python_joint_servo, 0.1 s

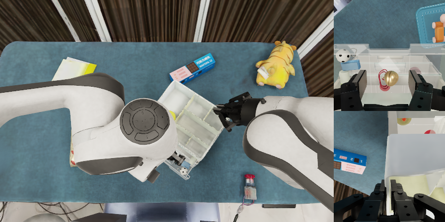R joints 45 -33 -43 -162 27 158 56, 432 -153 242, 34 54 -77, -84 53 1, 5. L joints 82 48 -122 -153 47 119 94, 303 5 224, 6 -6 -100, 55 84 -2, 51. Camera 192 -17 845, 35 3 -94, 7 -100 -1
right.servo_j([0.780, -0.572, -0.747, -2.822, 0.480, 2.754, 0.979])
right.gripper.move(0.005)
left.servo_j([1.432, 0.838, -2.123, -2.669, 0.813, 2.078, 1.647])
left.gripper.move(0.051)

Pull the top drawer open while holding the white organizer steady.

right.servo_j([0.775, -0.569, -0.742, -2.827, 0.483, 2.774, 0.987])
right.gripper.move(0.000)
left.servo_j([1.427, 0.792, -2.125, -2.656, 0.797, 2.082, 1.653])
